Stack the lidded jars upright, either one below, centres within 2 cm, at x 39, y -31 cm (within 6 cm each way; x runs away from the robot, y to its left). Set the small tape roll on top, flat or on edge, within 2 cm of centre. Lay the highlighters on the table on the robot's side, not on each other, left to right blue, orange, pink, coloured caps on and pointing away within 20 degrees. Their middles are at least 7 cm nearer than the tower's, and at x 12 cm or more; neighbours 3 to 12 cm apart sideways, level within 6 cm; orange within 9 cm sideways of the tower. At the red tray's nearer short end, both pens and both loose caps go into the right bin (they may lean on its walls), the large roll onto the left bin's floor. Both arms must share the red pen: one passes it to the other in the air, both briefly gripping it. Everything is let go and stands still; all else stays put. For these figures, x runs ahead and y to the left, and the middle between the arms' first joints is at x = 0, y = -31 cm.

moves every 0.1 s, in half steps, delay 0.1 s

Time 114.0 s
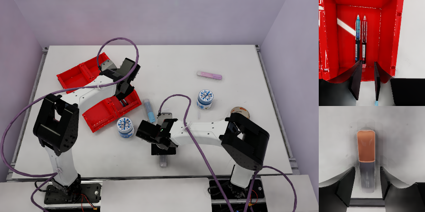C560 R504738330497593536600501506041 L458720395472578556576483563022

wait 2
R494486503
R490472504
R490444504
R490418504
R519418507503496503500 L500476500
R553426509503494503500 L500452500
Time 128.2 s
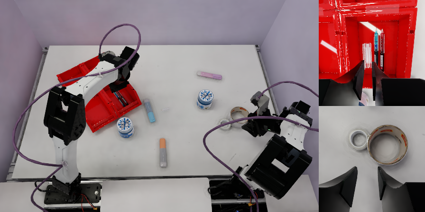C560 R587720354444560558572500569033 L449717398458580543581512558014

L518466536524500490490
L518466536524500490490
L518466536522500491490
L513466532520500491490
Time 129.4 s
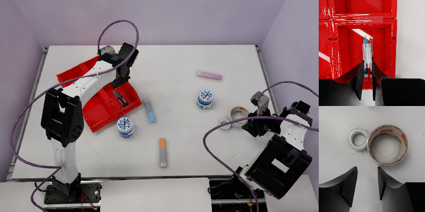C560 R587720354444560558572500569033 L452712403462577552581501558014

L497506497
L497506497
L497506497
L497506497
L497506497
R489512512 L497526497
R479524522 L497546497
R470538532 L497564497
R474542533 L499564504
R484538537499508501500 L503556511
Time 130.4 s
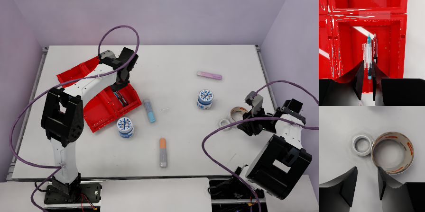C560 R583722356442559556570501572033 L451717401461577550581503559014

R494530536501510501500 L507548515
R496524533503510500500 L507544515
R496520527501510499500 L507540513
R498514523501508499500 L504536510
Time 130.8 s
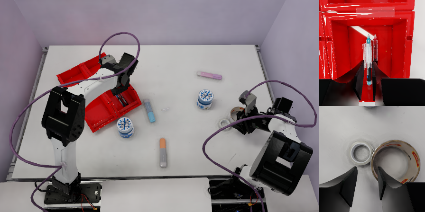C560 R579728360442559555570502571033 L450724401461577550581502559014

R499514521501508499500 L504532510
R502512516501508499500 L504528507
R499514513500506500500 L503530506
R497514514 L502532504
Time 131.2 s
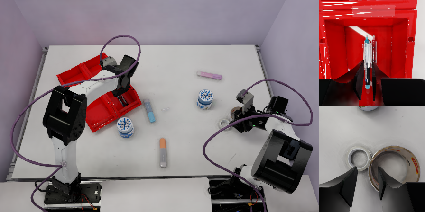C560 R578729362443559556571501571033 L451727402462577551581501559014

R499514513 L502530504
R500512508 L503524506
R503506506 L502520504
R504504504 L502516504
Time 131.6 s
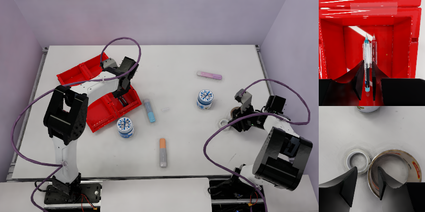C560 R577731364442559556571502571033 L451729402462577551581501559014

R503504503 L502514504
R501504501 L501516501
L501514501
L500510500
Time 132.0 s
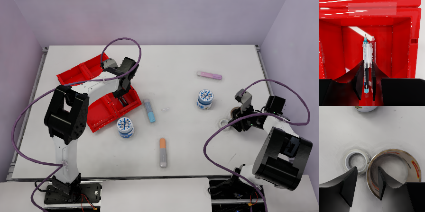C560 R577731364443559557572502569033 L451730402462577551581501559014

hold
hold
hold
hold
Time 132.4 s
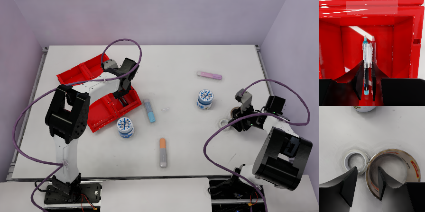C560 R577731364444559558573502569033 L451731402462577551581502559014

R500500500500500500468
R500500500500500500468
R500500500500500500480
R500500497500500500494
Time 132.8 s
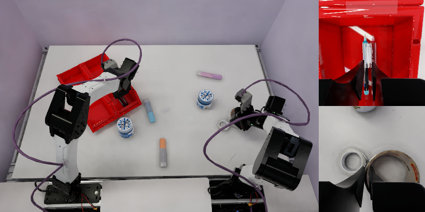C560 R577731364444559558573502569007 L451731402462577551581502559014

R499500499500500500494
R499500499500500500494
R503476503
R504454507
R503424506
R500398508501498499494
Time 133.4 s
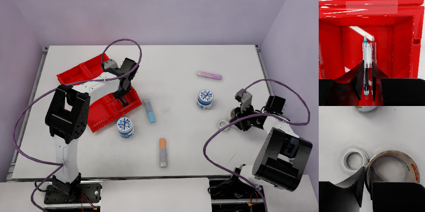C560 R577730364444560557573503569007 L451731402462577551581502559014

R499386507504496498494
R472400498500490500494 L500498500500500500514
R446420490496486502494 L500498500500498500513
R425432486494484503494 L500498500500500500512
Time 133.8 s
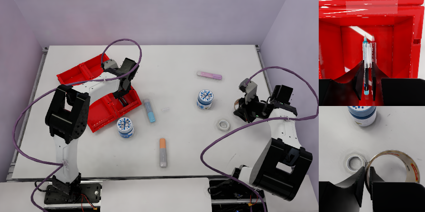C560 R577717366444559558572499570007 L451731402462577551581502559014

R418440491496486502494
R421442499499488501494
R421446505500490500494
R448458508
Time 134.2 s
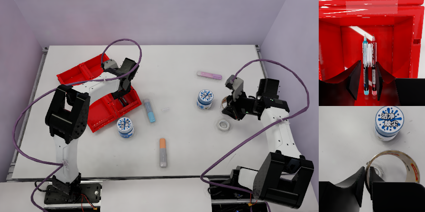C560 R562709364436560548561502579007 L451731402462577551581502559026

R448460511503498500494
R444458515506496500494
R424452519508492500494
R444452524511494500494
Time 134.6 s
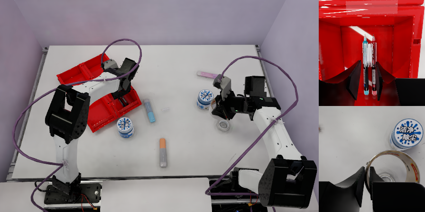C560 R551708361433562541556506582007 L451731402462577551581502559026

R444452530514498500494 L501488501
R440454531513498501494 L503480506
R420456529513492501494 L504470507
R436458530513494501494 L506468511
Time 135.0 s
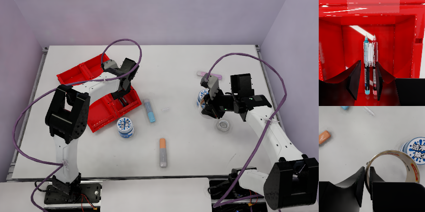C560 R540706361431562536550506586007 L451731402461577550581503559026

R439462535511498503494 L504456510
R434464534511498503494 L503446506
R414460534511492503494 L501434501
R431460534513494504494 L502438504
